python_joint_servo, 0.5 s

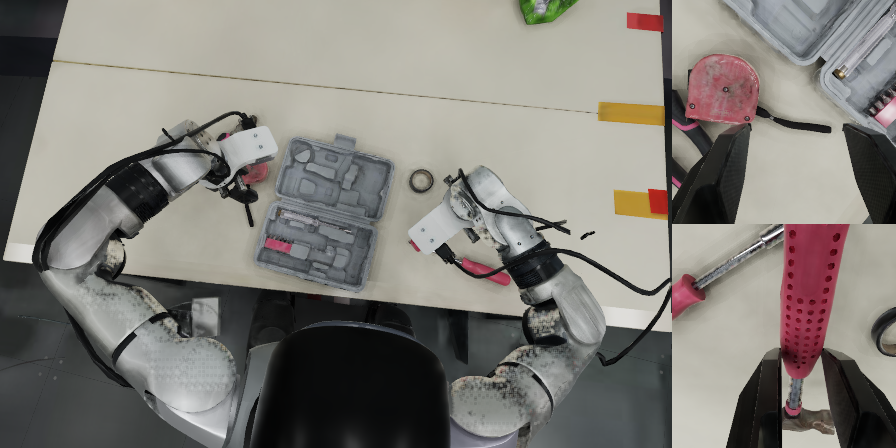R joints -53 -51 46 0 -31 -6 91, 285 -158 65, 7 -7 -100, 70 72 0, 21. L joints -74 69 -72 2 -50 56 -44, 284 183 86, 9 -24 -97, -83 -56 6, 50. Camera 96 16 755, 21 2 -98, 14 -99 1
right.servo_j([-0.917, -0.898, 0.794, -0.001, -0.539, -0.099, 1.594])
right.gripper.move(0.021)
left.servo_j([-1.293, 1.200, -1.260, 0.032, -0.879, 0.978, -0.767])
left.gripper.move(0.050)

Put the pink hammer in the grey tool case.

right.servo_j([-1.176, -0.734, 1.154, -0.193, -0.429, 0.689, 1.605])
right.gripper.move(0.000)
left.servo_j([-1.120, 1.223, -1.077, 0.249, -0.935, 0.775, -0.898])
